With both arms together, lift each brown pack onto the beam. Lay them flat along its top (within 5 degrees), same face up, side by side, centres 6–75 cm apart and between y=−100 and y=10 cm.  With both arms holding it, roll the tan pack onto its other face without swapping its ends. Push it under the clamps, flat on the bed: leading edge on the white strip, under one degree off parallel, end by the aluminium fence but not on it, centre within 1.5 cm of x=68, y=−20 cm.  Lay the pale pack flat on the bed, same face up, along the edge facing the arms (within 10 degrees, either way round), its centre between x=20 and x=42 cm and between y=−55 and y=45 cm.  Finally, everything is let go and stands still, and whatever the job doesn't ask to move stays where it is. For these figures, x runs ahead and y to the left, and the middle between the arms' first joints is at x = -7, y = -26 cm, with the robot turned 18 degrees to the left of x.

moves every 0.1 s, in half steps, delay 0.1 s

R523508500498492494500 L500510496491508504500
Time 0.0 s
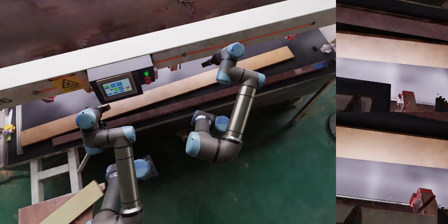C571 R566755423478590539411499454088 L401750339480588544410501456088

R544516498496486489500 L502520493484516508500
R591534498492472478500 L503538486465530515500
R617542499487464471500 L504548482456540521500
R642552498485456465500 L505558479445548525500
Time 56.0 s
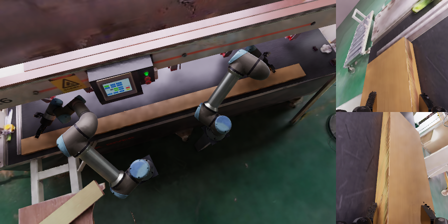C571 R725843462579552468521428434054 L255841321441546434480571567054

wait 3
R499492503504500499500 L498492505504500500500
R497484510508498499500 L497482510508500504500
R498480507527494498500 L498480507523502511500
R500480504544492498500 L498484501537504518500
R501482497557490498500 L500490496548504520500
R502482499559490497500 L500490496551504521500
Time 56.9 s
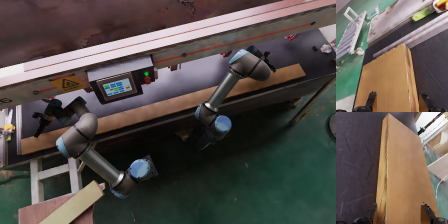C571 R725840463581557484523445420054 L255839322436553445475554580054

R503482486557490504493 L526488490554504514492
R507482472554492514493 L549490482555504505492
R509484445545494530475 L598490470556502485475
R512488429537496542482 L626492461557504474482
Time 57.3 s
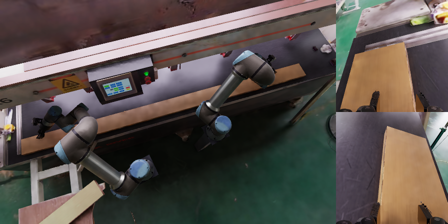C571 R726838458576564509531476408047 L263838319433566467476523594045

R513490416534496549465 L650492456556504466466
R511488417534498549479 L648492457556506466481
R509492422533498547472 L649494465555504464473
R509494426531498548486 L651498469556506466488
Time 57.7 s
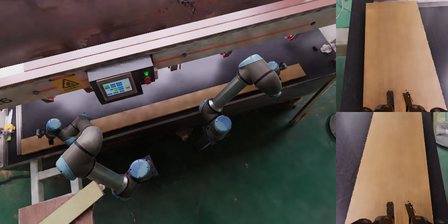C571 R728837444553581525535506407012 L290837312449586496481493598011

R506502436531496548488 L653504481556504466488
R502506444532496546500 L654508489554504467500
R499510451530496544500 L651512497552504468500
R501508452529496543500 L649512497549504471500
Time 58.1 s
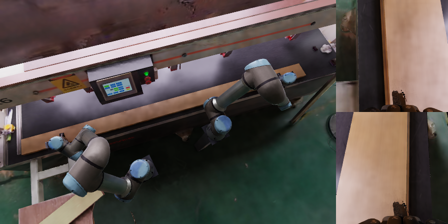C571 R728839433527586543532534411001 L317838310469591528479465591000

R503504463523498534500 L616510497540504476500
R502504471518498525500 L588506497530502482500
R500504487509500512500 L542502497514502491500
R500500496 L521502499505500496500
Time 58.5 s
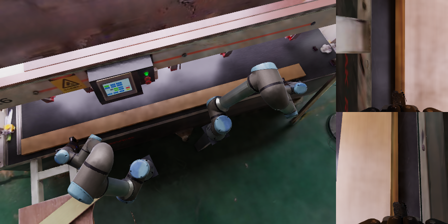C571 R729840427511584553525550417001 L335840309480586547475450583000

R500500500
hold
hold
hold
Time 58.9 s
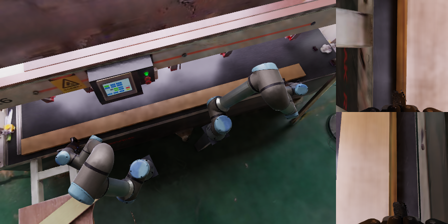C571 R729840427511584553525550417001 L335840309480586547475450583000

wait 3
R499510503 L499510503
R498520505 L498520505
R497536510 L495536510
R496542512 L496542512
R496536512 L495536515
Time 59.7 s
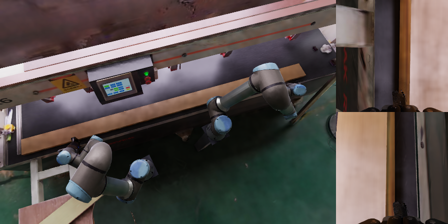C571 R728845428511584554525550417001 L335845311480586547475450583000

R494524513 L497524514
R495510515 L496510517
R494506517 L494504517
R494502519 L492500518
